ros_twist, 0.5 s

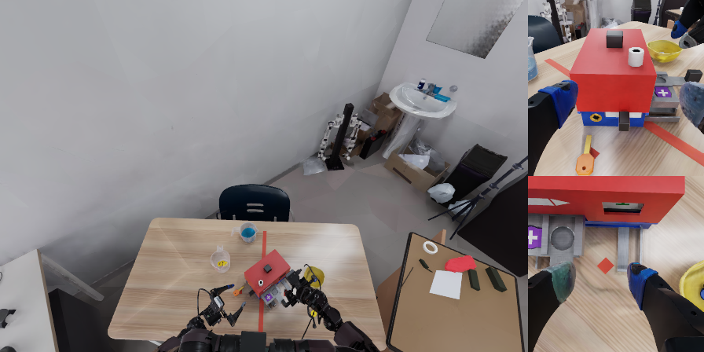R 290 -121 115, 46 43 -78, 68 -73 0, 41. L 240 96 149, 66 -75 -1, -75 -66 0, 80. Camera -66 -15 1238, 67 3 -74, 5 -100 1

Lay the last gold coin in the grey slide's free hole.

right_twist: {linear: {x: -0.135, y: -0.193, z: -0.094}, angular: {x: -0.05, y: 0.05, z: 0.07}}
right_gripper: {position: 0.040}
left_twist: {linear: {x: 0.000, y: 0.000, z: 0.000}, angular: {x: 0.00, y: 0.00, z: 0.00}}
left_gripper: {position: 0.080}
